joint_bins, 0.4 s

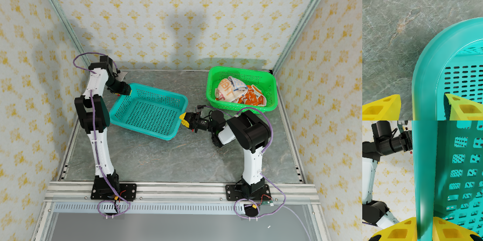R joints 27 116 36 76 -43 88, 328 -2 110, 32 95 -4, -3 -4 -100, 13. L joints 10 136 125 -69 17 21, 505 311 82, 20 -27 -94, -30 -93 21, 41. Camera -168 2 956, 50 0 -87, 0 -100 0

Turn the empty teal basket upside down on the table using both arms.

128 128 128 128 128 128 0 128 129 131 126 128 129 96
